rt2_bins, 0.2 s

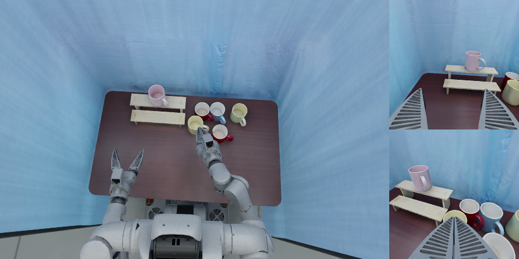R 458 -66 194, 79 26 -55, 31 -95 -1, 0. L 336 260 223, 93 1 -38, 2 -100 3, 119. Camera 67 -41 1412, 31 0 -95, 2 -100 1

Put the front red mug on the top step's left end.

0 128 123 122 127 130 125 198 128 128 128 128 128 128 3
